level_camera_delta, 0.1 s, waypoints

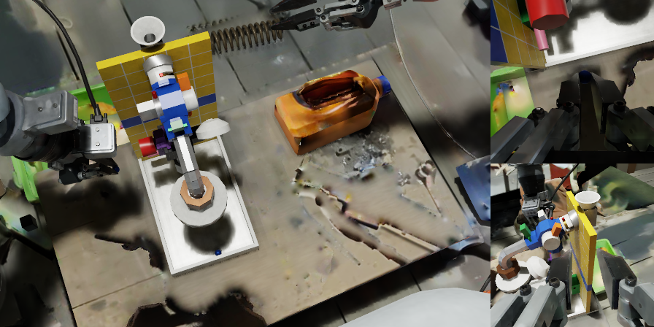R 43 597 445, -91 42 -6, -6 0 100, 24. L -204 821 330, 35 93 12, 11 9 -99, 11. Camera 984, 0 92 38, 100 0 0

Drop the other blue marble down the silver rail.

R500500500500500499500 L509435516507488478489
